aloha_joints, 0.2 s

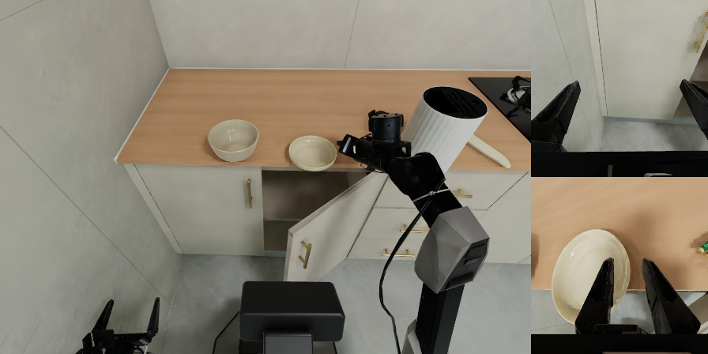R joints 15 116 -124 38 1 30, 488 -197 263, 83 27 -49, 1 -88 -47, 31. L joints 0 1 -1 2 2 0, 121 343 92, 100 4 -3, 4 -100 1, 106. Camera -64 20 753, 66 1 -75, 0 -100 -1
[0.003, 0.023, -0.023, 0.033, 0.039, -0.006, 1.00, 0.253, 2.020, -2.168, 0.666, 0.013, 0.523, 0.30]

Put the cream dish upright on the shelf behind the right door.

[0.003, 0.023, -0.023, 0.033, 0.039, -0.006, 1.00, 0.256, 2.025, -2.145, 0.643, 0.012, 0.527, 0.30]
